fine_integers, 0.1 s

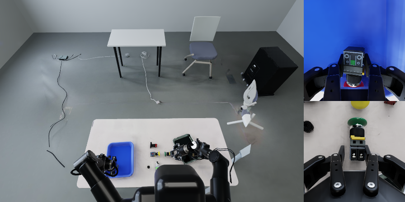R 402 -92 29, 4 57 -82, 99 9 11, 39. L 292 361 31, 21 -1 -98, -98 4 -21, 38. Camera -44 71 1294, 62 1 -78, 2 -100 0
40191,-9246,2915,-17874,-20191,-6743,3900,29223,36059,3116,-20710,21577,-2263,3764

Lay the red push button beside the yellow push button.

40206,-11547,5944,-17905,-20747,-7072,4005,29182,35127,6683,-20688,21543,-2267,0
